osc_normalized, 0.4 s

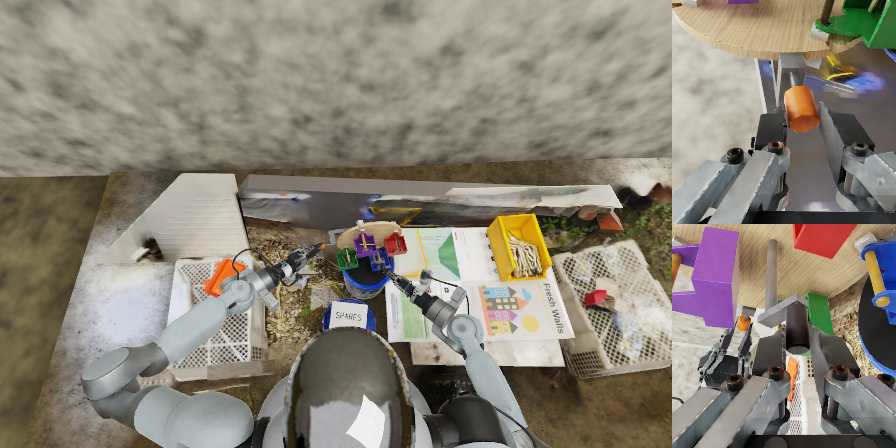R 433 -129 185, 69 69 -21, 5 -34 -94, 14. L 508 70 196, 59 -79 -14, -8 11 -99, 20. Camera 59 8 1267, 44 1 -90, -1 -100 -2

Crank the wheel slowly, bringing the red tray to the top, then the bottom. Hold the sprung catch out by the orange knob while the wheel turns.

[0.002, -0.013, 0.031, 0.000, 0.000, 0.000, 0.85, 0.000, 0.002, 0.000, 0.000, 0.000, 0.000, 0.85]
